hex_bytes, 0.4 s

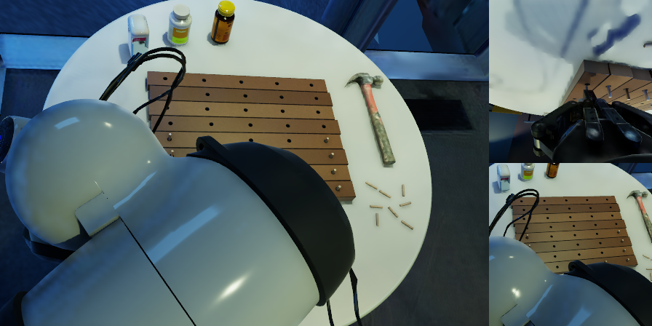R 24 798 390, 67 70 22, -32 1 95, 4. Camera 850, 19 85 49, 98 -21 0

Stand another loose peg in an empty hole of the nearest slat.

8037FF803800800800FFF
